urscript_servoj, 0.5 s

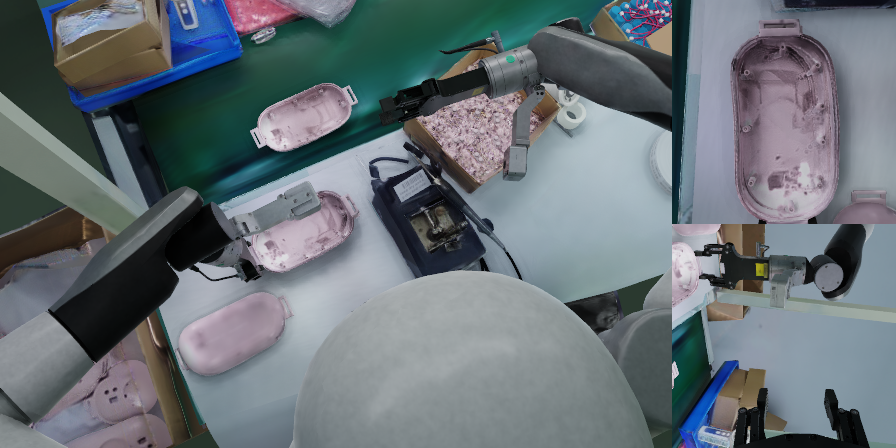R joints 93 67 -124 -83 -50 -47 -56, 417 -169 264, 12 99 -9, -8 10 99, 54. L joints -78 39 103 -102 -39 57 -35, 353 99 48, 1 -17 -99, -100 -8 0, 37. Camera 123 47 1084, 21 -9 -97, -41 -91 0
servoj([1.6302, 1.1727, -2.1641, -1.4497, -0.8783, -0.8262, -0.9814]) # right
rq_move(55) # right
servoj([-1.3606, 0.6797, 1.7981, -1.7853, -0.6814, 0.9979, -0.6031]) # left
rq_move(118) # left

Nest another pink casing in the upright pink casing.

servoj([1.6492, 1.1904, -2.1757, -1.4790, -0.7872, -0.8365, -0.8570]) # right
rq_move(54) # right
servoj([-1.3648, 0.6789, 1.8031, -1.7849, -0.6869, 0.9956, -0.5989]) # left
rq_move(255) # left
